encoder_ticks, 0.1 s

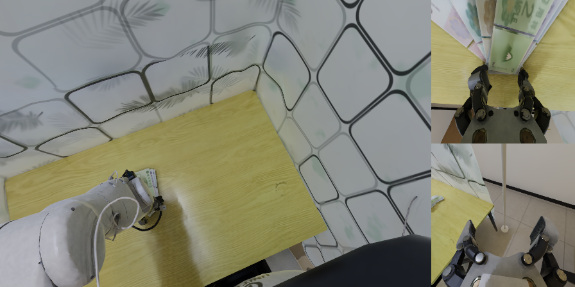R joints -54 9 35 -73 -12 -48 -19, 454 -558 305, 84 46 -28, 47 -88 -1, 120. L joints 154 93 -99 -91 -104 8 -14, 374 183 22, 0 0 -100, 19 -98 0, 61. Camera 217 21 912, 31 -13 -94, -38 -92 0
1430,2150,2451,1214,1907,1502,1834,120,3805,3109,927,1010,862,2144,1889,61

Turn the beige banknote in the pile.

1430,2150,2451,1214,1907,1502,1834,120,3812,3114,936,1013,888,2128,1887,49
